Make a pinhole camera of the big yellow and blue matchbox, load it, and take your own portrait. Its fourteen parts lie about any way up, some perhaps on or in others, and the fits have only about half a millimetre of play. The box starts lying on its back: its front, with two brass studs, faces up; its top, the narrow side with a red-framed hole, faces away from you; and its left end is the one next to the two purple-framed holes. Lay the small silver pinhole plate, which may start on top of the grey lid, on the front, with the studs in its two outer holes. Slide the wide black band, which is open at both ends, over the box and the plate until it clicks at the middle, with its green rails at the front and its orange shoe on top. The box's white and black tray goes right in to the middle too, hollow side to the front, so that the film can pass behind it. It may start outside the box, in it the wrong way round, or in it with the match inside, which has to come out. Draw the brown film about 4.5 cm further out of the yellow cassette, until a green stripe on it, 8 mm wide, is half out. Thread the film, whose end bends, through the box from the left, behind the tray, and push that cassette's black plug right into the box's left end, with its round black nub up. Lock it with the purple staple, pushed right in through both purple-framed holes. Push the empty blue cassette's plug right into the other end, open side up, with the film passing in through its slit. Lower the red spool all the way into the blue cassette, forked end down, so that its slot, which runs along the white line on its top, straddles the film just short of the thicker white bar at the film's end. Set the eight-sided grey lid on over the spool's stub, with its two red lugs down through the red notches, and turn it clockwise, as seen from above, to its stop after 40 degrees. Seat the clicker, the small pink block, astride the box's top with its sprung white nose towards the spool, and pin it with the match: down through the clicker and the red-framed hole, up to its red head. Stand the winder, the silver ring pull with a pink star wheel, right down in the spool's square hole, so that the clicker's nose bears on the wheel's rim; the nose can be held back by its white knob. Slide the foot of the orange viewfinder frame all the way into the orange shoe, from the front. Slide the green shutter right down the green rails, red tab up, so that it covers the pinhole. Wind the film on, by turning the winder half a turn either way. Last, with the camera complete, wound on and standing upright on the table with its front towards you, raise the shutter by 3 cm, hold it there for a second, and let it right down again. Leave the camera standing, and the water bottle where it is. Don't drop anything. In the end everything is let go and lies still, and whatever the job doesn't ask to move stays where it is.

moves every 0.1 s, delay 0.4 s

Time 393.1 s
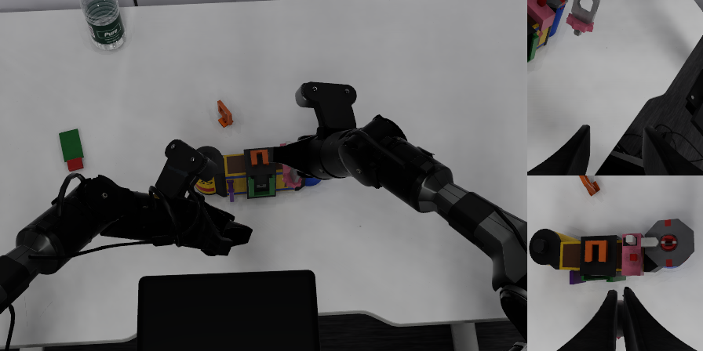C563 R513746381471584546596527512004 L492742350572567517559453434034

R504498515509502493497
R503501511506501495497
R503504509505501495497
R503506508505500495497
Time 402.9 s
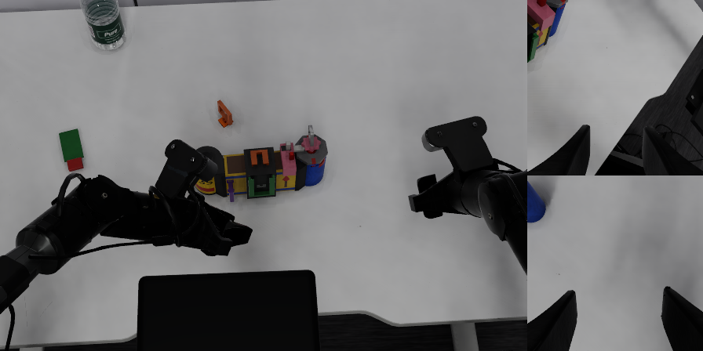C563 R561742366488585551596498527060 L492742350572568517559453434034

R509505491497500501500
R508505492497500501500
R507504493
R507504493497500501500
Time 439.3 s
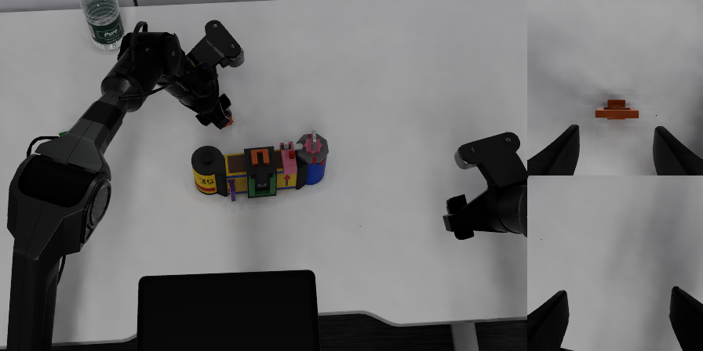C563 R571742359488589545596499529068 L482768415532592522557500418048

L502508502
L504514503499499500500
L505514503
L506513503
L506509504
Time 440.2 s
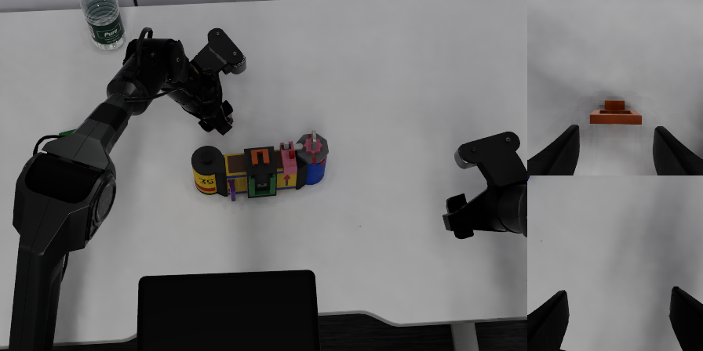C563 R570742359487588545596499529068 L482775415531593520557498418048

L506504504
L506503504
L505501504
L504498504
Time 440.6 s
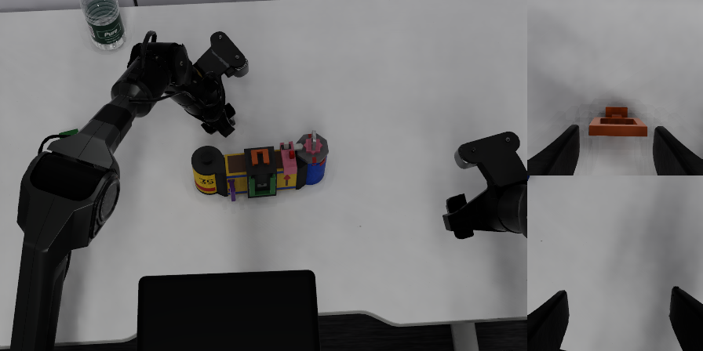C563 R570742359487588545596499529068 L483778415530593520558499418048

L504496503
L504496503
L504496503
L504496503
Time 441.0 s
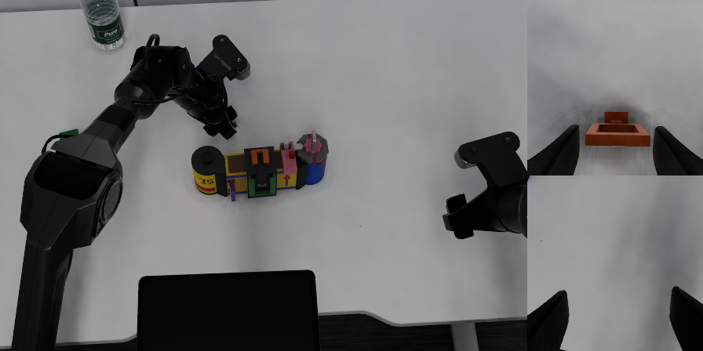C563 R570742359487588545596499529068 L483779416530593520558499418048

L503496502
L502498501
hold
L501499500500500500474
L501499500500500500474
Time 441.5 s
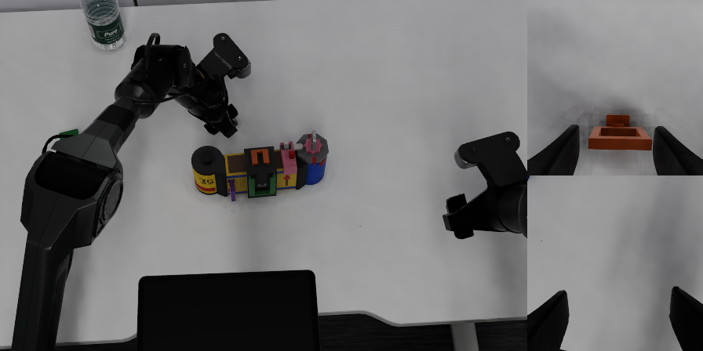C563 R570742359487588545596499529068 L484779416531593521558499418048

L500500500500500500487
L500501499500500500490
L499501500500500500490
L499501500500500500490
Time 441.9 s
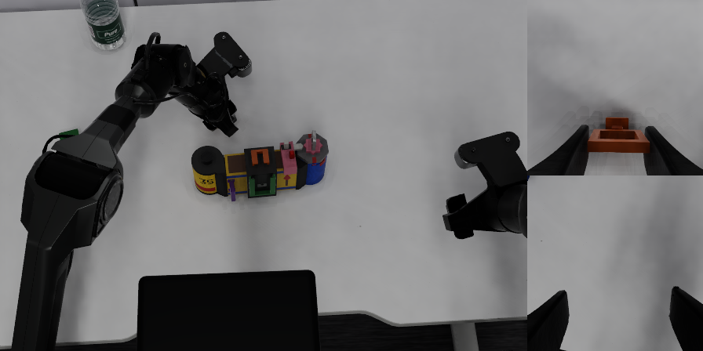C563 R570742359487588545596499529068 L484778417531593521558499418035

L499493499
L499486499
L499479499
L499473499
L499477499
L498484499
L497490499
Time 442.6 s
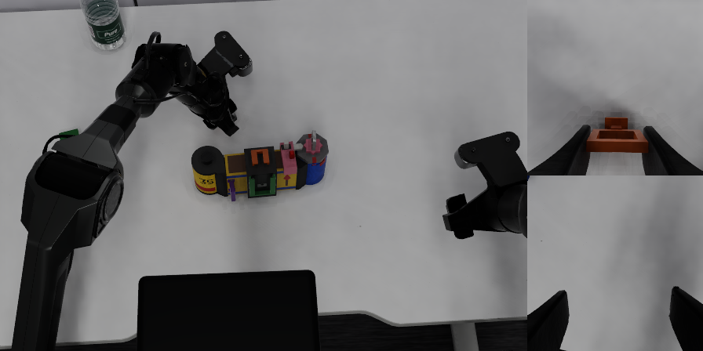C563 R570742359487588545596499529068 L485777417531593521558499418033

L497493499
L497493499
L497493499
L498493500
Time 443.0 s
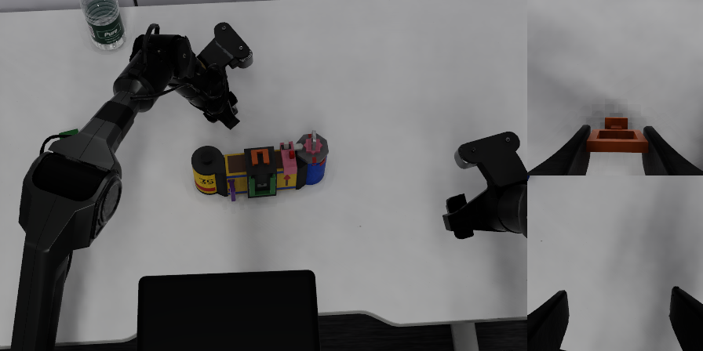C563 R570742359487588545596499529068 L485773417532592521558499418033

L499495500
L499498500
hold
hold
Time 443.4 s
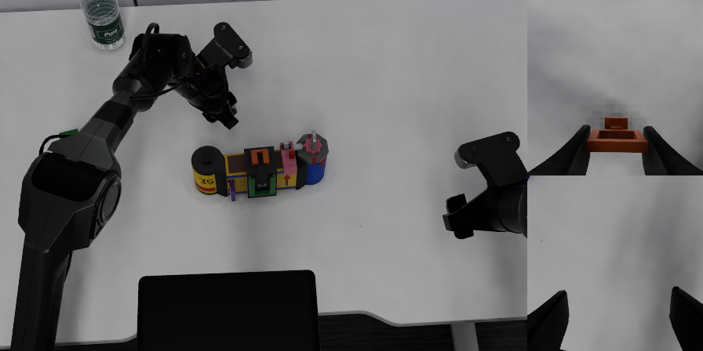C563 R570742359487588545596499529068 L485772417531593521557499418033

hold
R496496506499504504500 L503489492499493500490
R492493512498508509500 L505477483499487500490
R491491513499508509500 L506476482499487500490
R488493514497511512500 L509479480500484500490
R485496516494513514500 L510484478500481500490
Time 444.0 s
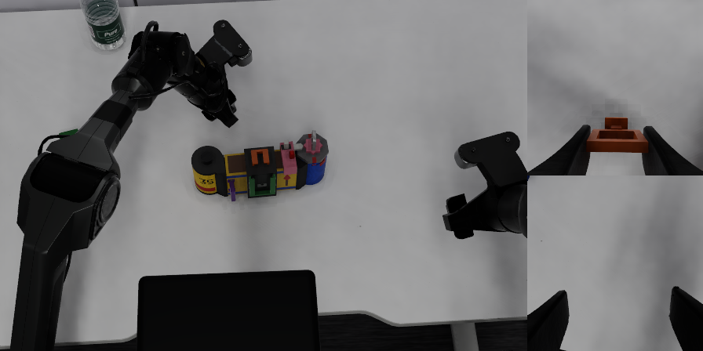C563 R570742359487588545596499529068 L484771417531593521558499419033

R482497518492516517500 L511487475500478500490
R480498518491516517500 L512488474501477499490
R479499517490516517500 L512489474501476499490
R479500517489516517500 L511491475501476499490
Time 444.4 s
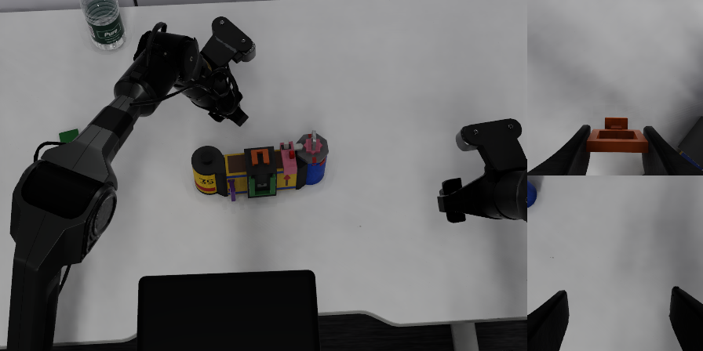C563 R567741364482588544598511517068 L487761409526593526573499431033

R479502516488517516500 L511492475501477499490
R479503515487516516500 L511492475501477499490
R479504515486516515500 L511493474501477499490
R479505515486516515500 L510495472500476500490
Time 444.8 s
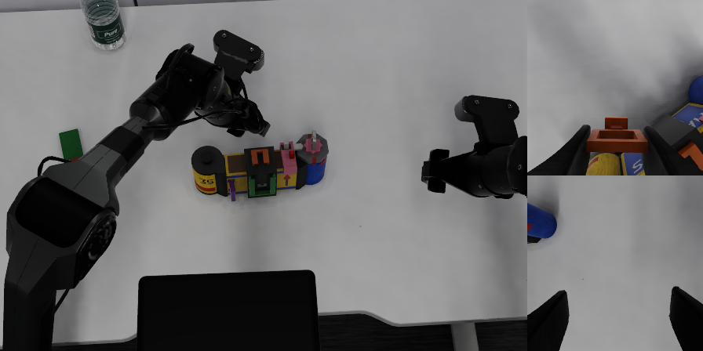C563 R561742371474589538596529497068 L491757400517593531588499453033

R478506514486516514496 L508499471499476500490
R478506514486516514500 L508502471499477501490
R478507513485516513500 L507510471499477501490
R478507513484516513500 L508518470499477501490
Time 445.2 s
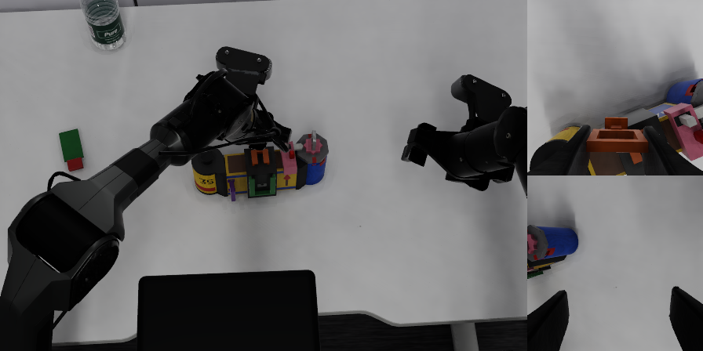C563 R554744377467589531587542474068 L495753392509593537597499477033

R477508512484515512500 L504516480499484501490
R477509512484515512500 L501513489499492501490
R477510511483515512500 L498511497499498502490
R476510511483516512500 L497511499499499503490
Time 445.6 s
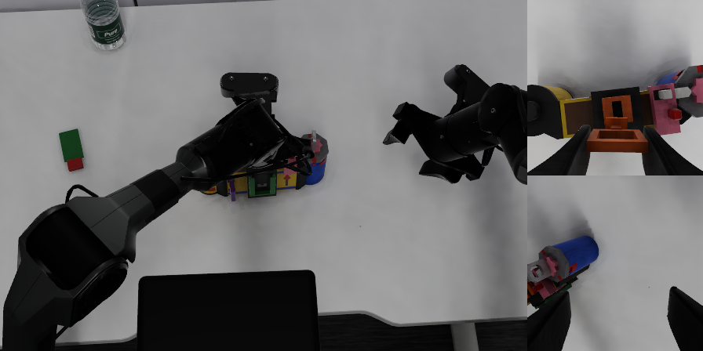C563 R548747383460588525574547451065 L499753383500593538600499503033

R476510510483515511500 L498510499499500503490
R476511510482515510500 L498510499499500503490
R477512509482515510500 L499508498
R477513507481515510500 L499505498
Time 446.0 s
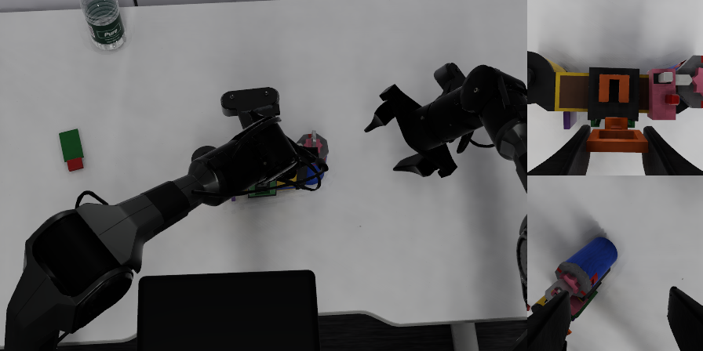C563 R541752387454587517557544431065 L500754381498593538599498511033

R477514506481514509500 L499503499
R477515505480514509500
R478514504481513508500
R480513503483512507500
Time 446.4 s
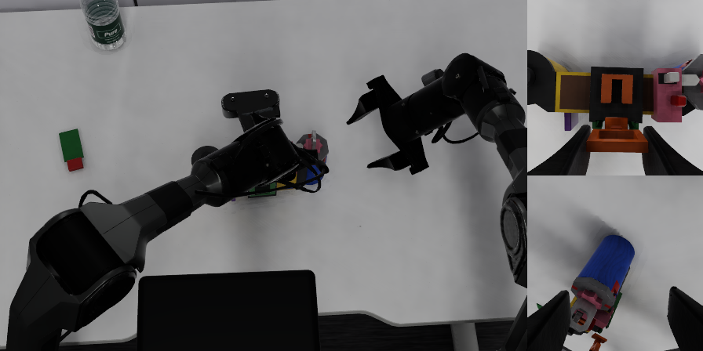C563 R535757391449585511542536416065 L499756381496593537599499511033

R483509501486509506500
R486507499488507505500
R489505497490505504500
R490504497491503503500
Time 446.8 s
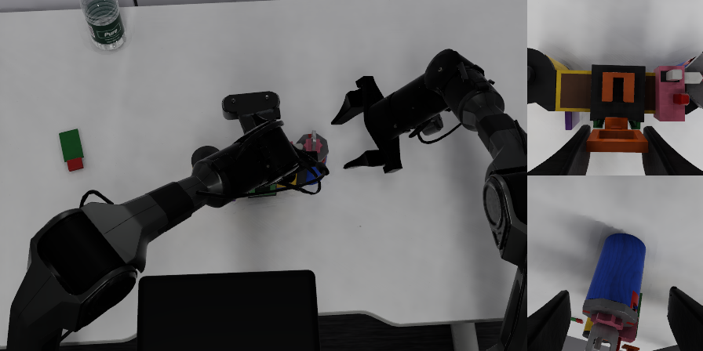C563 R528764394443582502523518404065 L499756380496593537599500511033

R491503496492502503500
R492503496492502502500
R492503496493502502500
R492502496493502502500
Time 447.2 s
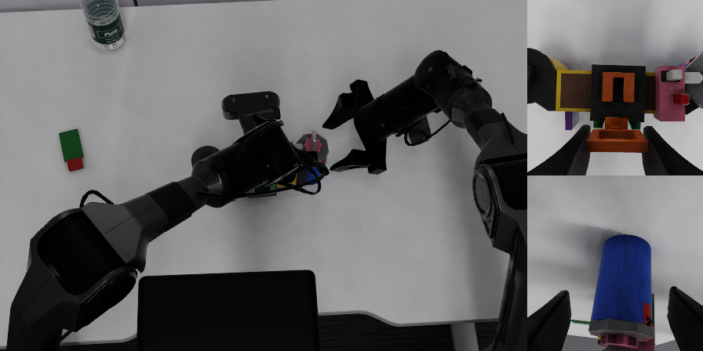C563 R525768394441581499515510402065 L499757380496593537599500511033

R494499496495501502500
R495496496497500502500
R496495496498499502500
R496495496498499502500
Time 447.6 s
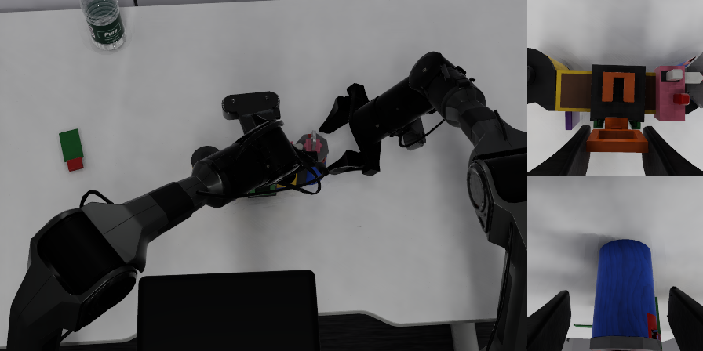C563 R524771394441580496511504401065 L499757380496593537599500511033

R496495496
R497496497
R498497498
R499498499
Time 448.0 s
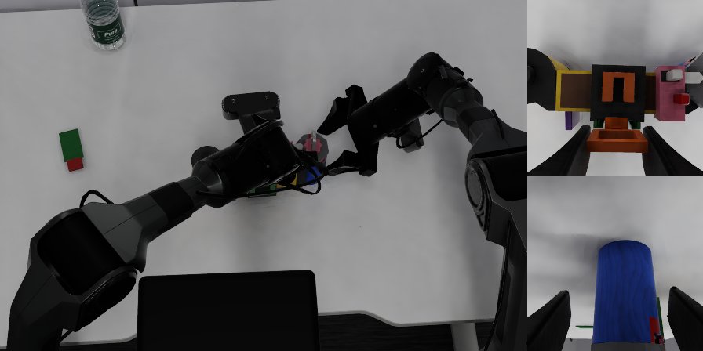C563 R523771394440580495510501400065 L499757380496593537599500511033

hold
hold
hold
R496506500
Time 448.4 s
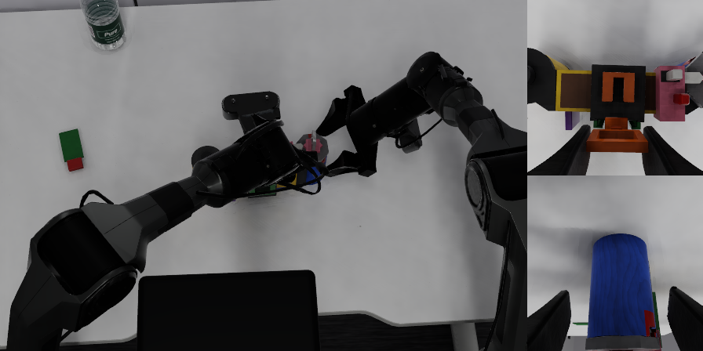C563 R523770393439579493511500401065 L499757380496593537599500511033

R492512499
R492513500
R493515500
R495516500
R496515500
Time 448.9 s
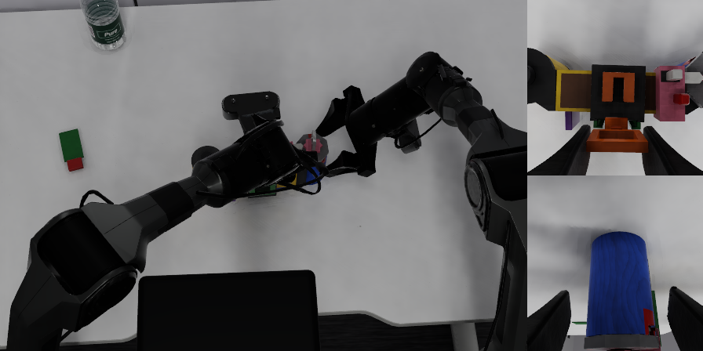C563 R521770393439579493511500401065 L499757380496593537599500511033

R497514500
R498514501
R498514501
R498514500
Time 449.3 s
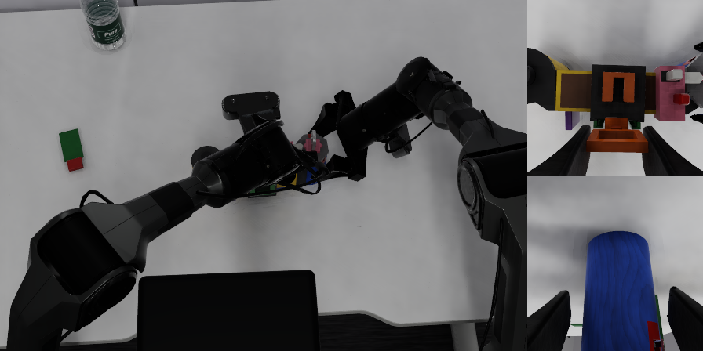C563 R518774393438578493511499401065 L499757380496593537599500511033

R498512500
R500509500
R501507500
R502507500
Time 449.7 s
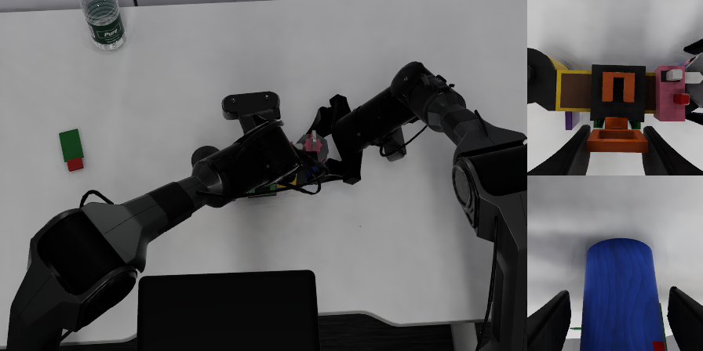C563 R517776393438578493511499401065 L499757380496593537599500511033

R502507500
R502507500
R502505500
R502503500
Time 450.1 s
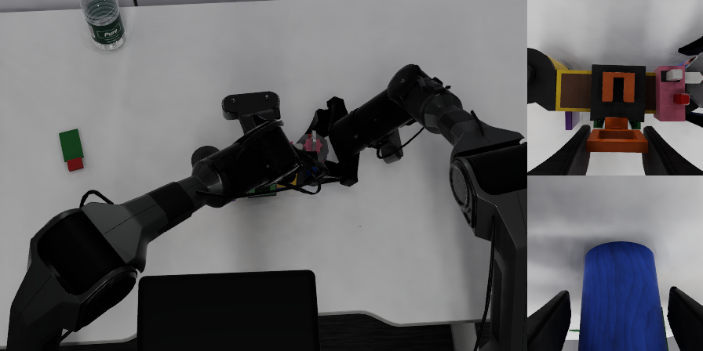C563 R516777392438578493511499401065 L499757380496593537599500511033

hold
hold
hold
R500500501499500500472
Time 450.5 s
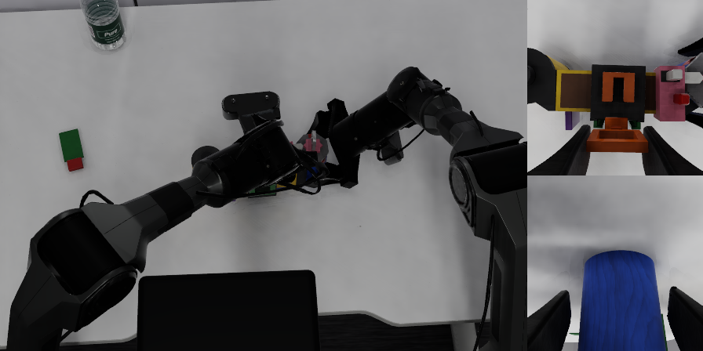C563 R517778392439579493510500401065 L499757380496593537599500511033

R500500500499500500472
R500499500500500500485
R500499500500500500489
R500499500500500500489
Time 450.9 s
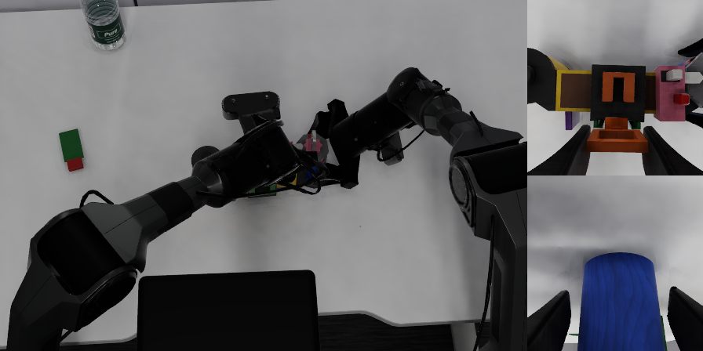C563 R517779392439579493511500401052 L499757380496593537599500511033

R500499500500500500489
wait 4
L501502502
L501503505
L501504507500501500490
L501503507
L502500506
L503498505
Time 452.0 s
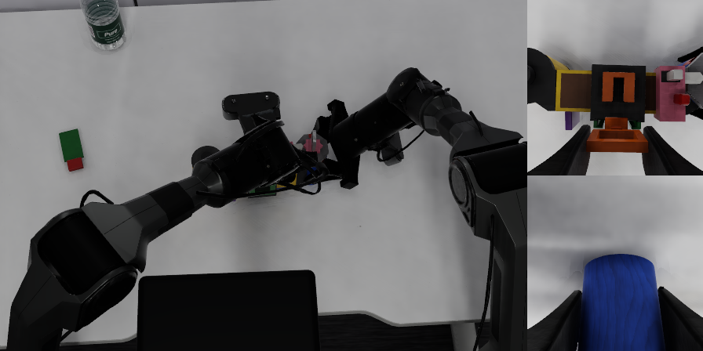C563 R517779392439579493511500401049 L499757380495593537599501511033

L503498505
L503498505
L503498505
L503498504
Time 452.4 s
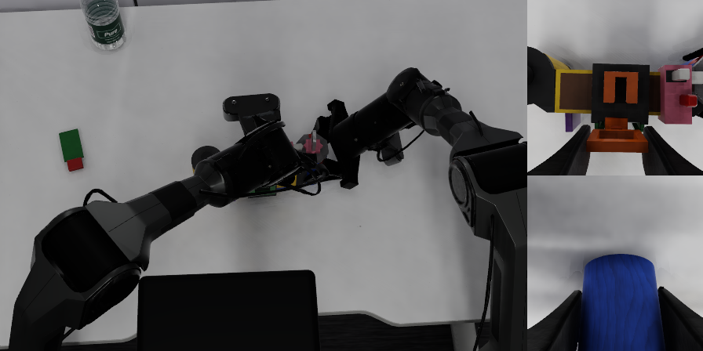C563 R517779392439579493511500401049 L499758381495593536599502511033

L503498502
L502498501
hold
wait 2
L500500502
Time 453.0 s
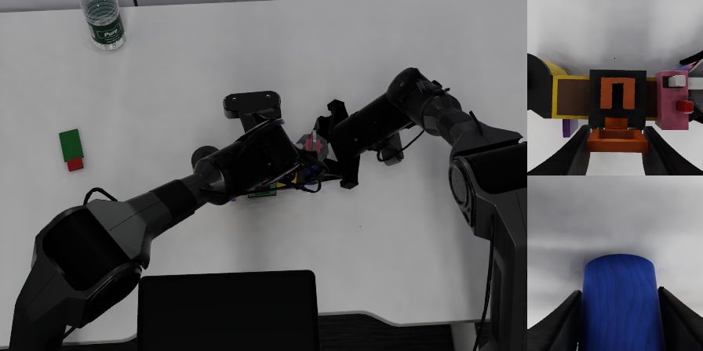C563 R517779392439579493511500401049 L499758382496593537599501510033

L500501504500500499490
L499501506
L499502506
L499501506
L500501506
L500500505
L500500502
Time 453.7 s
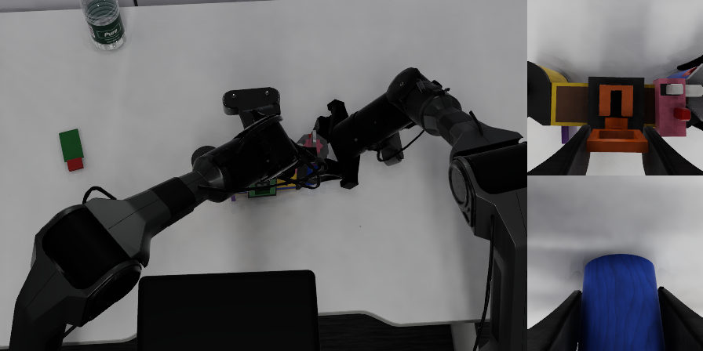C563 R517779392439579493511500401049 L499758384496593537600500510033

hold
hold
hold
L499500502
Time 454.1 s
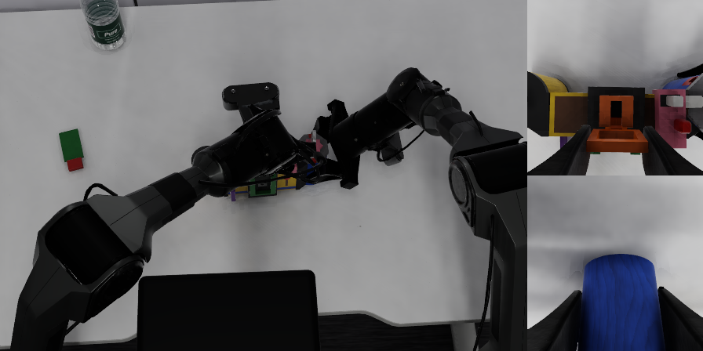C563 R517779392439579493511500401049 L499758385497593537600500510033

L499500505
L499500507
L499500507
L499500506
L499500505
L499500502
hold
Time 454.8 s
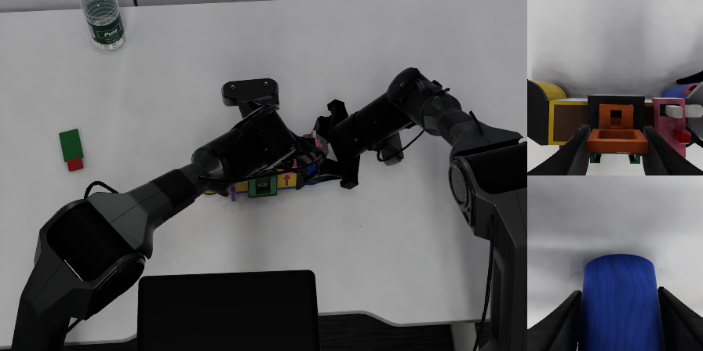C563 R517779392439579493511500401049 L499758388497593537600499510033

hold
hold
L500500500
L500500499
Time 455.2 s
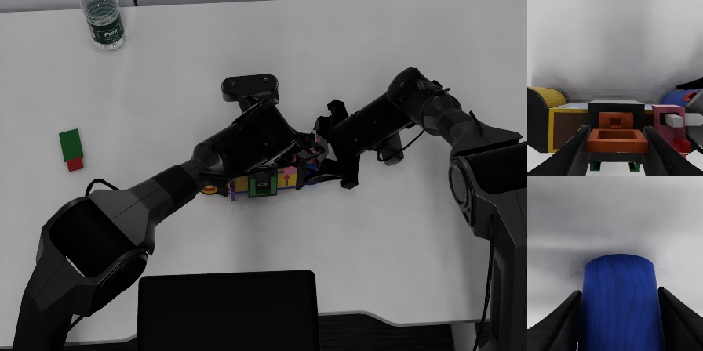C563 R517779392439579493511500401049 L499758389497593537600500510033

L499500499500499500514
L500500499500499500509
hold
hold
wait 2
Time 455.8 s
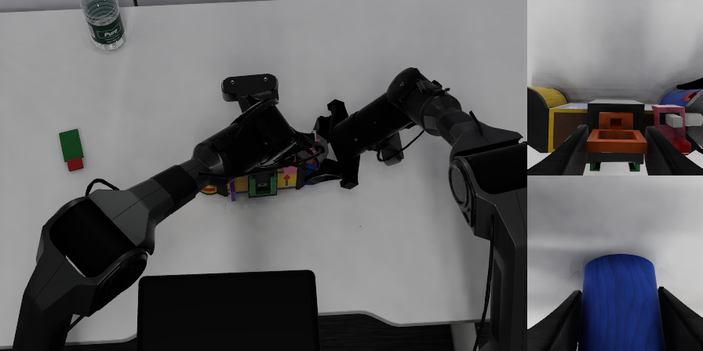C563 R517779392439579493511500401049 L499758389497593537600500510043

L499490496
L499480492
L499472490
L500466488
L502474490
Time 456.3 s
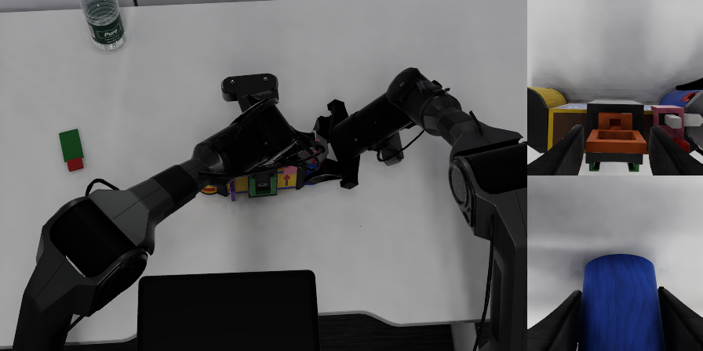C563 R517779392439579493511500401049 L499758389497593537599499510042

L502484492
L502492494
L502495495
L502495495
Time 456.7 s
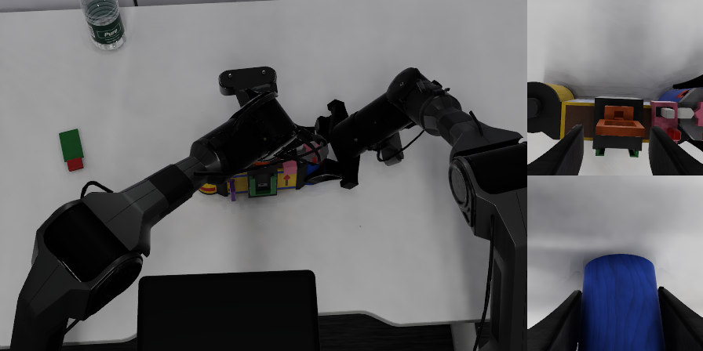C563 R517779392439579493511500401049 L498752387496593537599500512042

L503495496
L502495496
L501497498
L500498499
hold
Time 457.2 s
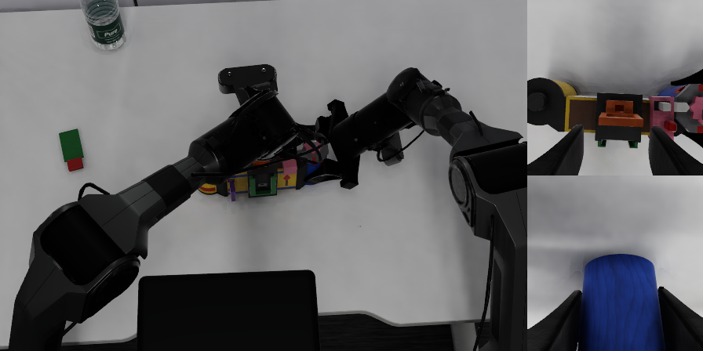C563 R517779392439579493511500401049 L498749386496593537599500512042

hold
hold
hold
L504494503501503494500
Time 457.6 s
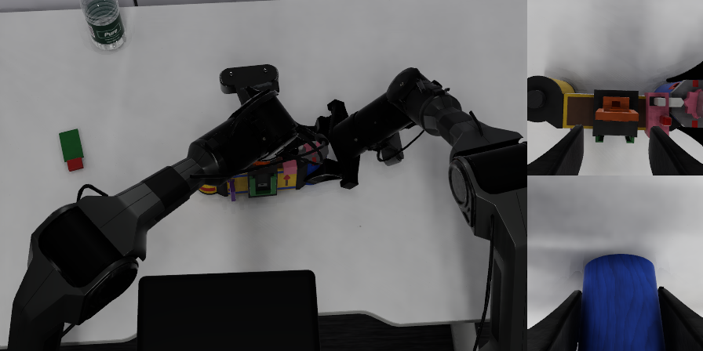C563 R517779392439579493511500401049 L499748386497593537599499511042

L509487506502506488500
L510490510502510483500
L510497514503511480500
L506502519505511479500
L504502521507510479500
L493506526511507481500
L483510531515504483500
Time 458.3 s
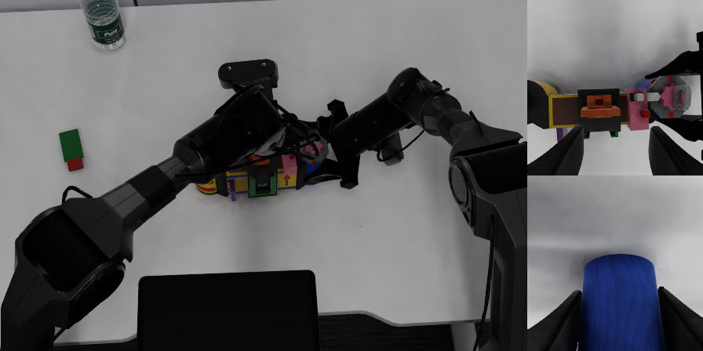C563 R517779392439579493511500401049 L502745387514591538599484501042

L482510527513502487500
L475508526513498492500
L469507525513494495500
L463507526514492497500
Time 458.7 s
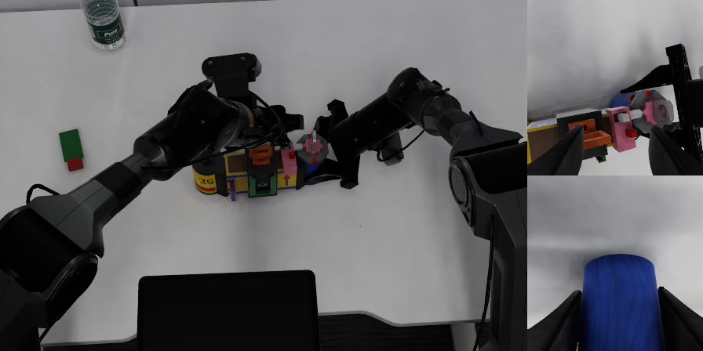C563 R517779392439579493511500401049 L500748393536583543593465489042

L471505521511493498500
L467505519510491499500
L463505517510490500500
L457507517511489502500
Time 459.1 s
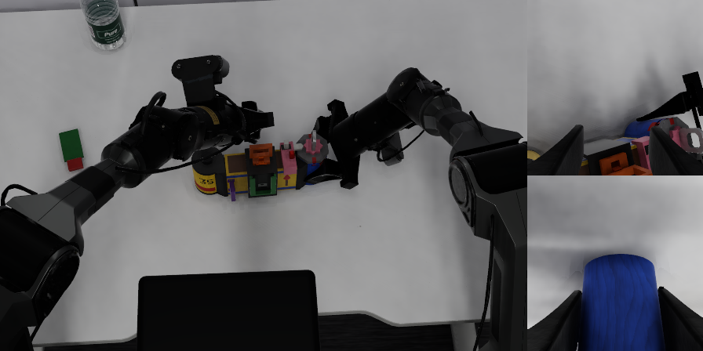C563 R517779392439579493511500401049 L491751399540574554591460487042

L465505515509491501500
L464505512509491502500
L460506510509490503500
L454507509510489504500
